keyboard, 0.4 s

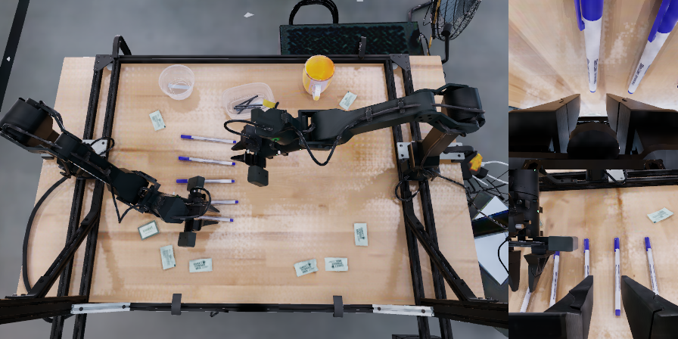R -51 809 305, -80 60 3, 4 0 100, 20. L -113 941 172, 75 65 -7, 10 -1 99, 24. Camera 972, -1 95 31, 100 1 0

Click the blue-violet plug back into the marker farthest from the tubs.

L> a2 r4 s1
